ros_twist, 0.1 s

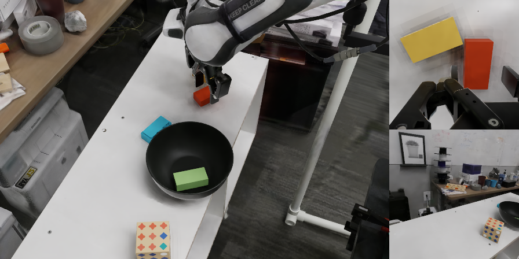R 613 -194 31, -1 0 -100, -87 50 1, 61. Camera 324 435 790, 28 -54 -79, -89 -45 0

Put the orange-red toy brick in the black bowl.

twist: {linear: {x: -0.001, y: 0.002, z: -0.010}, angular: {x: 0.00, y: 0.00, z: 0.00}}
gripper: {position: 0.057}
